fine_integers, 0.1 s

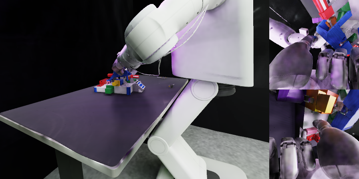R 553 -55 64, -32 43 -84, -89 17 42, 32, tips -40 -74 200, -37 -113 198, -18 -75 99, 1 -78 90, 19 -87 80. L 455 20 147, 15 -85 -51, 96 26 -14, 17, tips -41 83 194, -41 110 196, -17 75 101, 3 76 93, 21 82 84. Camera -30 775 243, 47 -85 -26, -88 -48 0
55348,-5538,6429,-18205,23949,8791,3230,-3977,-7413,19962,-3665,-11333,19819,-1755,-7462,9888,109,-7829,9046,1941,-8662,7999,45495,2032,14654,12929,18346,-9017,1691,-4084,8325,19421,-4055,10975,19562,-1657,7477,10079,271,7582,9272,2056,8250,8422

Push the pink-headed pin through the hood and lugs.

55353,-5529,6433,-18202,23948,8790,3416,-3965,-7449,19950,-3642,-11272,19799,-1754,-7461,9889,109,-7829,9046,1939,-8666,7996,45296,2011,14644,12934,18307,-8976,44,-4111,8261,19454,-4056,10978,19563,-1660,7481,10074,278,7574,9282,2056,8250,8422
